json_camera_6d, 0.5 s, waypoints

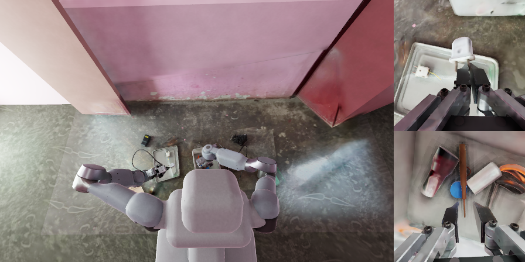R 83 258 1513, 2 42 91, -52 -77 36, 19. L -204 270 1442, 55 -7 83, 41 89 -20, 3. Camera 1550, -2 -42 -91
{"right": {"position": [0.083, 0.258, 1.513], "rotation": [-0.852, 0.482, -0.204, -0.523, -0.772, 0.362], "gripper": 0.019}, "left": {"position": [-0.204, 0.270, 1.442], "rotation": [0.725, -0.452, -0.520, 0.412, 0.889, -0.199], "gripper": 0.003}}

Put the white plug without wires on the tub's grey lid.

{"right": {"position": [0.083, 0.259, 1.512], "rotation": [-0.854, 0.477, -0.208, -0.520, -0.773, 0.364], "gripper": 0.019}, "left": {"position": [-0.234, 0.319, 1.529], "rotation": [0.728, -0.445, -0.522, 0.409, 0.892, -0.191], "gripper": 0.000}}
